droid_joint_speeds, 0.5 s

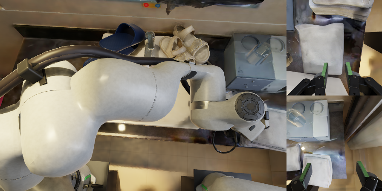R joints -7 -35 -40 -137 -1 130 -43, 350 -650 398, 49 1 -87, 0 -100 -2, 91. L joints -28 27 -40 -114 34 144 -3, 270 -295 154, 14 -18 -97, -99 -10 -13, 39. Camera 70 -3 946, 33 4 -94, 8 -100 -2

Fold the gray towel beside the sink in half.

[0.00, 0.00, 0.00, 0.00, 0.00, 0.00, 0.00, 0.00, -0.05, 0.08, 0.03, 0.06, 0.04, -0.01, 0.02, 0.56]
